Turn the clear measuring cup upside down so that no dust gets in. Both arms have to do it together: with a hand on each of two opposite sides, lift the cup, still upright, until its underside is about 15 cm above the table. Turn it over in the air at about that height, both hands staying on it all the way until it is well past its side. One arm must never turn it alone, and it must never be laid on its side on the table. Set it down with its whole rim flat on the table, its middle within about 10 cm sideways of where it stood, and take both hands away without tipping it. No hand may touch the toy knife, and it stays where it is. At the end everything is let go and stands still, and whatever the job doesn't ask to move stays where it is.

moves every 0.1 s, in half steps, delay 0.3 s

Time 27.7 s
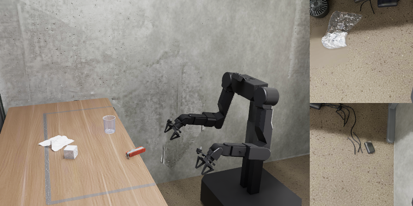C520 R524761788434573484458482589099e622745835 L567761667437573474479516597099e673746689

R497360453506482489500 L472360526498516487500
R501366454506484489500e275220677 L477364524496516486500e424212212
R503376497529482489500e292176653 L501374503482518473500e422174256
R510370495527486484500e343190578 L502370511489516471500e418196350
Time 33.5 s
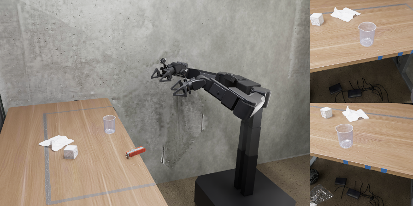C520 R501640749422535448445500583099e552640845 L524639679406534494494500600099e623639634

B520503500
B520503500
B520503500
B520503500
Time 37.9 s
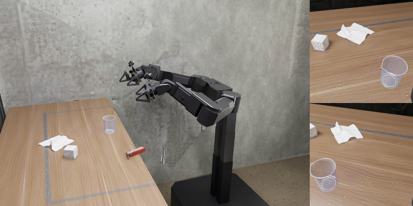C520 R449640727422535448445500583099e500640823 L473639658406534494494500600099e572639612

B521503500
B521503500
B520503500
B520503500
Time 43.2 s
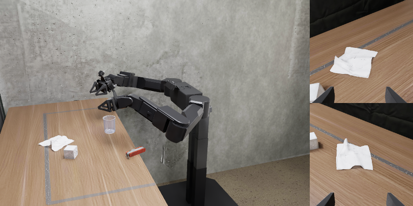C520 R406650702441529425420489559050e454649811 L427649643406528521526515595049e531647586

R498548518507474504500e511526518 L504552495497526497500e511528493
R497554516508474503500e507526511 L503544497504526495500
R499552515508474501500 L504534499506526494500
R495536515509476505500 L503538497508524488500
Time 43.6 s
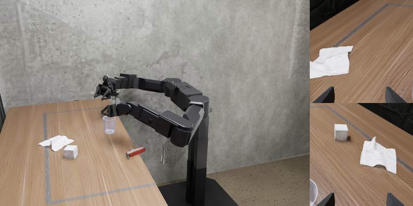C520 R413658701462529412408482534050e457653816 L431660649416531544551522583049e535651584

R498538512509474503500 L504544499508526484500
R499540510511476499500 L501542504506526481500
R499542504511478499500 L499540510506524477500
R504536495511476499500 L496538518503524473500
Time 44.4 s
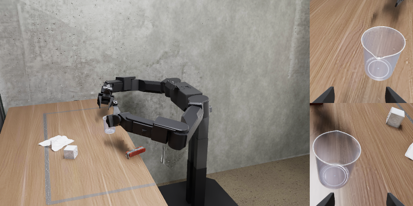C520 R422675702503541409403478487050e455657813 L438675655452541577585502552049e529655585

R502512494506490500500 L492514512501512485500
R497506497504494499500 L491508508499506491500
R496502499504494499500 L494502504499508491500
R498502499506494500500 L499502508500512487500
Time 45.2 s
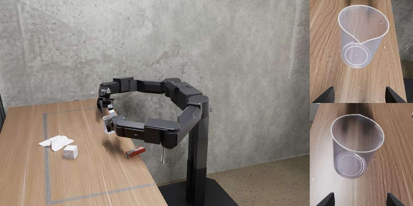C520 R425682702517548414406481471050e452657808 L440682658476548584592483535049e520656590

R494492500 L491486501
R496492499 L491484501
R496492499 L493484502
R496492499 L494488504
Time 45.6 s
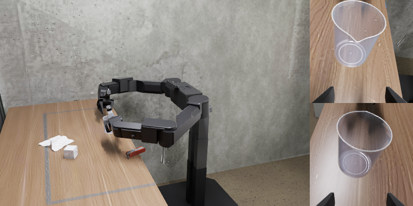C520 R425683702520550416407481467050e451657807 L440683659482549585593480532049e517655592

R496494499 L497496503
R498496499
hold
hold
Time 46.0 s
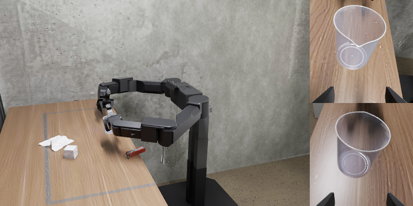C520 R425682702520550416407482467050e451657806 L439682659481549585593481532049e516654592

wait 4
R507516479 L495518521
R514534460 L490536541
R525548451 L497550554
R529544465 L505550548
R527526471 L507536542
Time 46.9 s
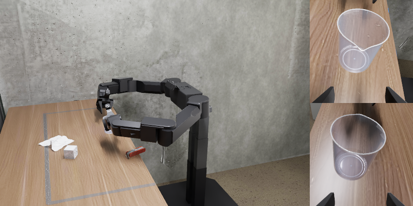C520 R424683700518549415407481469050e450657805 L437682660479549585592481533049e515655593

R522516472 L502520537
R525516470 L504514539
R525518477 L507518534
R520516484 L509516529
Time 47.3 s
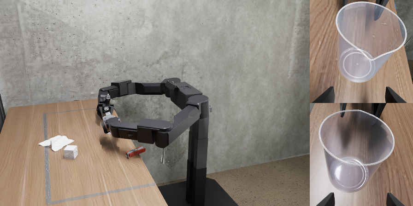C520 R426688693518549415406482470050e448661801 L435689667480550584592481534049e511658595

R519512487 L508514526
R522510486 L508510526
R522510484 L509510529
R524510485 L510510527
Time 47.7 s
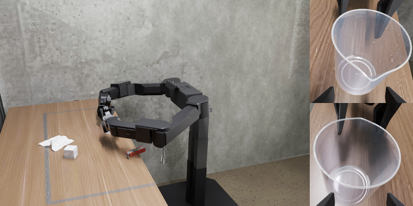C520 R427689688519548415406482470050e447662798 L434689671480550584592481534049e509659597

R524510485 L512510527e497520503
R528508486502494501500 L514510528502506501500e497520503
R527508488502494501500 L516510529503506499500
R523508493502494501500 L516512522500506500500
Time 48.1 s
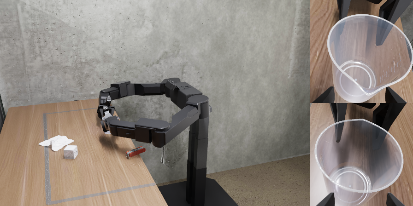C520 R427689687517549415406482471050e447662797 L433689672479550584592481535049e508659597

R523508493500494500500 L514510520502506501500
R523506493500494500500 L516510520501506498500
R523506493500494500500 L515510518501506498500
R523506493500494500500 L515510518501506498500
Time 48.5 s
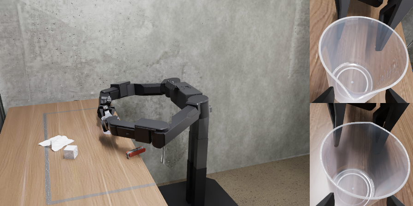C520 R427689686517549415406481471050e446662797 L433689673478550584592482535049e508660598

R523506493500494500500 L513508517
R523506493500494500500 L513510517
R523506495500494500500 L513508517
R523506493500492500500 L513508517
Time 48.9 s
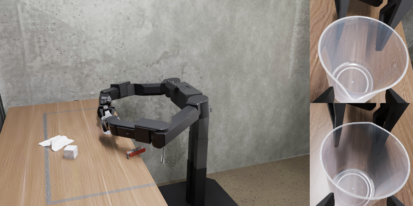C520 R427689686517549415406481471050e446662797 L433689673478550584592482534049e508659598

R523506493500494500500 L513508517
R521506494 L513508517
R521506494500494500500 L513508517
R521506494500494500500 L513508517
R521466494502494501500 L513466517
R520426496502494501500 L512426515
R515390494499494504500 L510392514501504504500
R513378494496494505500 L506378513502504507500
R513388492496496505500 L509388511501504504500e503456503
R511394491e502452488 L507394511e501464504
R511392493e501452485 L506386513503502505500
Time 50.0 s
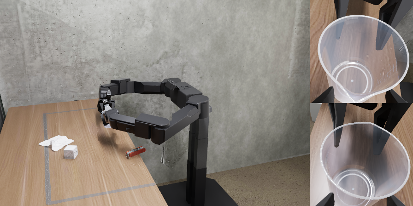C520 R429677687519550416406484470051e446655797 L434677674481550584592479534050e508654598

R509390492 L504378512502502507500
R507428492 L502418511502502507500
R503470492 L498460512502502507500e494494506
R503502492 L499494510
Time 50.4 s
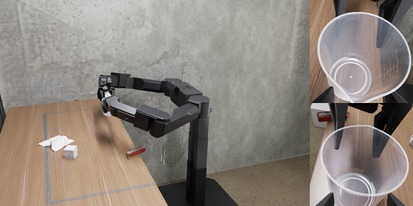C520 R430657687519550416406483469051e447646796 L435658674482551584592478533050e509646598

R504504493 L500498513
R505504491 L500498513
R505504491 L500498513
R505504491 L501498511
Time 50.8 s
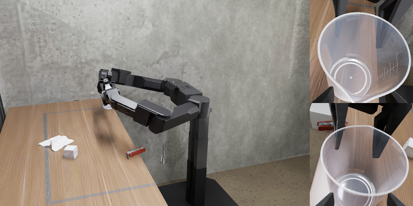C520 R430649687518549415407480469051e448642795 L435650674480551584592481533050e510642599

R504504493 L501500511
R504504493 L501500511
R504504493 L501500511
R506504494 L501500511
R506504494 L501500511
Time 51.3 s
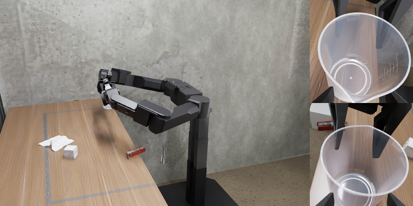C520 R430649687518549415407480469051e448642795 L435650674480550584592481533050e509642599

R506504494 L501500511
R506504494492496512500 L501500511501502517500
R507504492483494526500 L502500511499502534500
R518506496478492528500 L512498515502504537500
R526504498478490533500 L521500518500508538500
R530502500477488530500 L523500520500510536500
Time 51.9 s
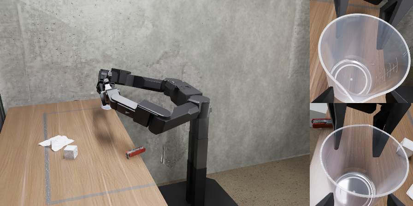C520 R428649686514547413408473471051e448643796 L433650674474549583593490535050e510643598

R528504499479486531500 L523502518500510538500
R528504499478486533500 L523502518500510538500
R528504497478486533500 L523502518502510539500e508554490
R528504499479484531500 L523502520502512539500e504558495
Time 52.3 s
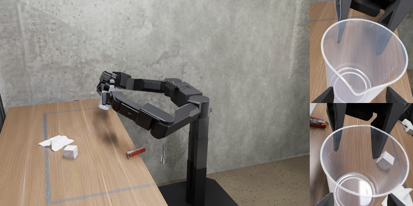C520 R427650686507535406419448475051e448652799 L432650673461540583592517535050e512649595

R528502499481482532500e500554500 L523504520502514537500
R524502498481484532500e501550498 L519504519498514537500
R521500494479484531500 L515500518500512538500
R520498496480484533500 L513502517500514536500
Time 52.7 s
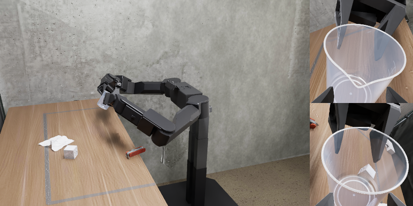C520 R428650686507521403436426479051e448661801 L433650674454528584584544532050e514658593

R523502495483482532500 L513506517500516536500
R521504494485482531500 L512504515499516535500
R519504494485482533500 L512502515499516535500
R517504493485482533500 L512502515499516535500
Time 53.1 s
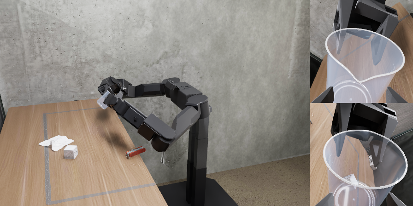C520 R428650686513509401457411486051e448668801 L433651674454515587570567525050e514667593

R515506492487482532500 L511504517499516535500e494538513
R513504494487482532500 L511508517497516535500e492530512
R510506491489480532500 L509508516497518533500
R508512490492482529500 L506512513493518533500
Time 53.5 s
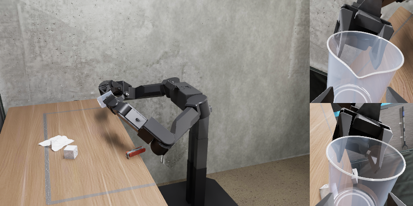C520 R429650686523501403482402494051e448671800 L434650674460505591551584518050e513674595

R503512491494484525500 L504512514492516531500
R501514492495484526500 L500516513490516528500
R499512491498484525500 L497516509490516530500
R497510490498486525500 L495514509488516530500
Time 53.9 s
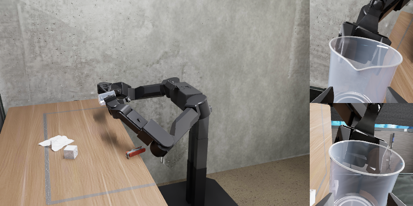C520 R431649686536499407506400504051e447672798 L435649675471497596526596511050e513677596

R497508490499486527500 L495510509488516530500
R497502490499486527500 L493504508487516532500
R497496490499486529500 L493498508485516531500
R497496490499486529500 L493498508483516530500
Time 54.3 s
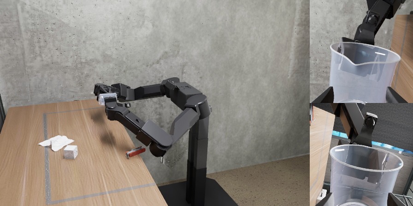C520 R431651687547503412524403509051e446672794 L436651675484498599503600502050e511677597

R497496490499486527500 L491498508483514530500
R497498490501486528500 L489498507483514530500
R499498491502486530500 L490498505481516532500
R499498491502486530500 L490496505480514529500
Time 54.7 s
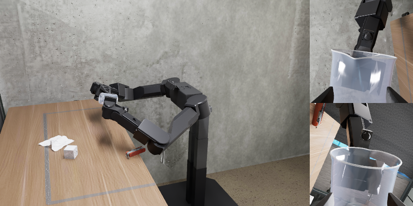C520 R431652687556512418542410515051e445670790 L436652675497505600479598494050e507674600

R499498491504486531500 L488494504480512529500
R499498489505486529500e493448478 L489494502480512529500e484444509
R499498489505488529500e496440482 L489492502480512529500e485436508
R503500491509488530500 L490490503476510528500
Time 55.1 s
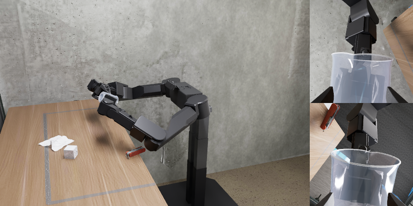C520 R430652687561524424558421521051e443666785 L437653675508519598456589486051e503670602

R505500491509486530500 L492490504475510530500
R501502490509488530500 L490490503476510528500
R501498490508490532500e503426484 L492488506476510528500e496408511
R505496491510490533500e507414485 L494486504471510528500e500400513
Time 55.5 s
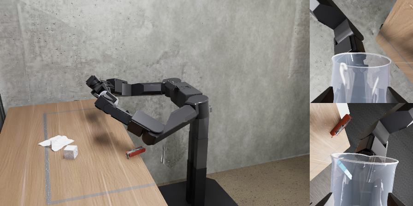C520 R430652687561540431571434525051e442657782 L436653675512536592436574479051e501661604

R507498492511490531500 L496484505471510528500
R506502494511490531500 L496486507471508528500
R503504492512490532500e512438483 L496492507469508528500
R505502491514492532500e515434482 L497486508471508528500
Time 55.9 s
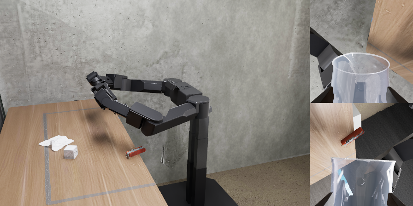C520 R430651687555556438582451529051e443646779 L436653675511555583421556474051e500648606

R506494489512494534500 L499480508471508528500e509424516
R509494492511492535500 L502482511470508526500e513420519
R511498491512492538500 L506484508466506526500
R513496494507494523500e516450495 L508484513482506517500
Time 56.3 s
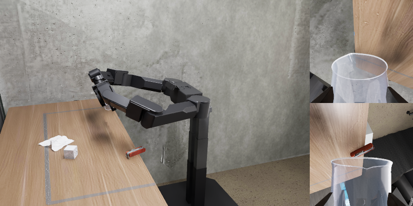C520 R429652687544572446590468530051e445635777 L435655674503573569411533469051e500639608

R516494495502496507500e513462498 L511484518498506506500e506474506
R511496498 L509488518503504503500e504482506
R512496496 L508482515
R512496496 L508482515503504503500
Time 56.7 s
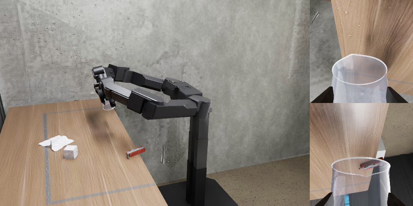C520 R429653686530583453594483530051e447628776 L434654673495584554407516466051e502630610

R512496496 L508482515503504503500
R512494496 L508482515
R512494496 L508484515
R512496496 L508482515
R512496496 L508482515
R512496496 L508484515
R512496496 L508482515
R512496496 L508484515
R510526495501496509500 L508514515495504509500
R510556497505496516500 L506544515487504513500
R518568498506494515500 L513558517486508510500
R520576498505494510500e503492503 L515564518489508507500e505484504
